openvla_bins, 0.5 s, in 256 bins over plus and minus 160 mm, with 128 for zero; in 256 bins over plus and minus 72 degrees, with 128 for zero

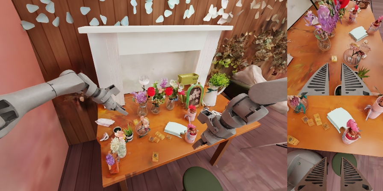R 292 267 621, -11 68 73, 90 -23 36, 42. L -129 109 789, 52 51 68, 50 46 -73, 39. Base. Camera 681, 0 -84 -54

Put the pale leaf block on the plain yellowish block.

done
